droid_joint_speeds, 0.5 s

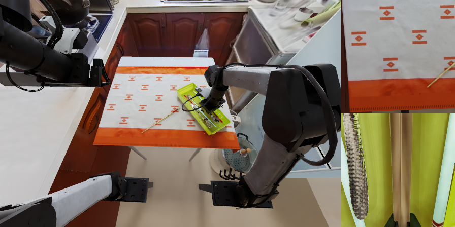R joints 13 116 79 -53 0 -22, 357 -151 16, -1 -1 -100, 57 -82 0, 7. L joints 12 77 99 -85 6 11, 275 271 310, 46 -1 -89, -1 -100 1, 98. Camera 31 26 558, 49 3 -87, 4 -100 -2

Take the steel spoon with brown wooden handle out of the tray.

[0.02, -0.13, 0.30, -0.43, 0.00, -0.02, 1.00, 0.00, 0.00, 0.00, 0.00, 0.00, 0.00, 0.00]
